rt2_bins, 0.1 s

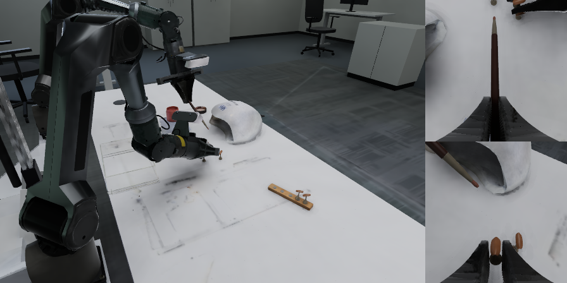R 366 -62 47, 80 36 -48, 48 -86 16, 10. L 372 72 154, 7 -30 -95, -97 -26 0, 6. Camera 58 -661 458, 42 76 -50, 88 -48 0

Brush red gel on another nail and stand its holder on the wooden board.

0 127 130 128 127 128 128 255 126 127 128 128 128 128 255
